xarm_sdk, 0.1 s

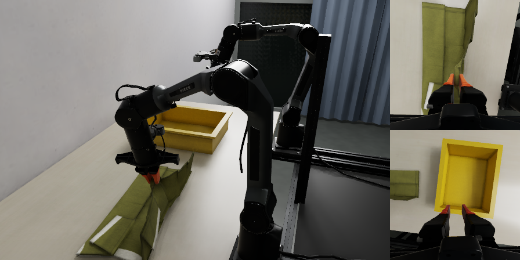R 302 -252 223, 34 7 -94, 17 -98 -1, 29. L 293 226 117, -5 -31 -95, -98 -16 10, 12. Camera -83 925 596, 32 -86 -40, -94 -35 1
right.set_servo_cartesian([301.6, -251.6, 223.5, -179.1, -20.6, 9.8])
right.set_gripper_position(245)
left.set_servo_cartesian([293.2, 226.5, 116.7, 173.8, -17.4, -79.0])
left.set_gripper_position(99)

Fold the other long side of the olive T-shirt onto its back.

right.set_servo_cartesian([301.6, -251.6, 223.7, -179.1, -20.7, 9.8])
left.set_servo_cartesian([306.0, 229.9, 92.1, 172.4, -17.2, -79.6])
left.set_gripper_position(40)
